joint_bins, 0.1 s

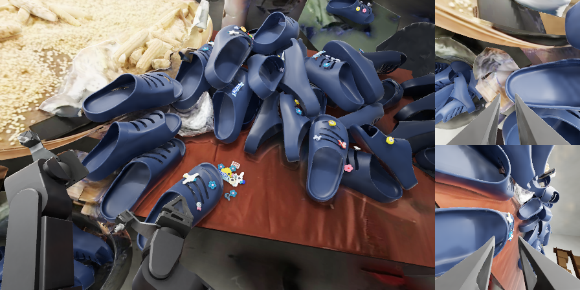R joints -35 -12 48 -63 38 3 71, 558 69 117, 83 -25 -51, 39 -40 83, 40. L joints 52 -6 11 39 7 16 -58, 679 324 98, 52 7 -85, 46 -86 21, 25. Camera 407 60 645, 50 -17 -85, -13 -98 12

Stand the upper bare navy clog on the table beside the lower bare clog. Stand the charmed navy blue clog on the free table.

128 128 128 129 128 128 128 100 128 128 128 127 128 128 129 67
